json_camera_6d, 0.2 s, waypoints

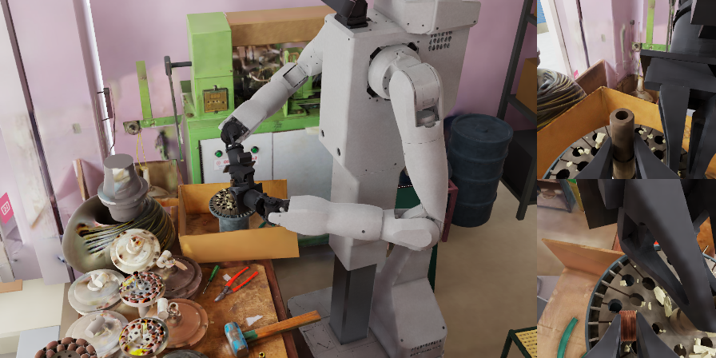R -78 40 2040, 25 93 -26, -94 17 -31, 12. L -114 31 2000, -63 -31 71, 77 -36 53, 16. Camera 1391, 0 -83 -56
{"right": {"position": [-0.078, 0.040, 2.040], "rotation": [0.244, -0.316, -0.917, -0.937, 0.165, -0.307], "gripper": 0.012}, "left": {"position": [-0.114, 0.031, 2.000], "rotation": [-0.091, -0.878, -0.470, 0.770, -0.362, 0.526], "gripper": 0.016}}

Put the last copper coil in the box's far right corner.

{"right": {"position": [-0.107, 0.007, 2.066], "rotation": [0.226, -0.169, -0.960, -0.962, 0.120, -0.247], "gripper": 0.000}, "left": {"position": [-0.114, 0.031, 2.000], "rotation": [-0.091, -0.877, -0.471, 0.769, -0.362, 0.526], "gripper": 0.000}}
